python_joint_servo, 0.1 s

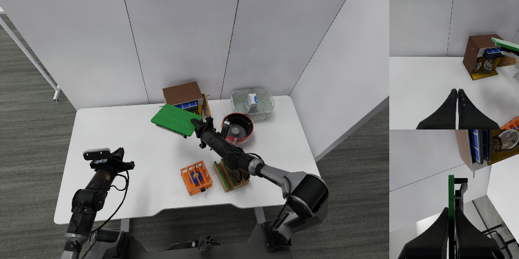R joints 41 93 -53 12 -26 97, 384 -9 275, 81 57 -16, -31 18 -93, 6. L joints -6 42 -38 -3 27 -4, 262 258 301, 87 -18 -46, -13 -98 13, 0. Camera -97 25 1035, 51 -4 -86, -6 -100 0
right.servo_j([0.713, 1.629, -0.929, 0.212, -0.446, 1.699])
right.gripper.move(0.006)
left.servo_j([-0.105, 0.733, -0.657, -0.061, 0.465, -0.071])
left.gripper.move(0.000)

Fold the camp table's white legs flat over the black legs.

right.servo_j([0.706, 1.590, -0.917, 0.197, -0.359, 1.611])
right.gripper.move(0.000)
left.servo_j([-0.056, 0.687, -0.669, -0.035, 0.684, -0.048])
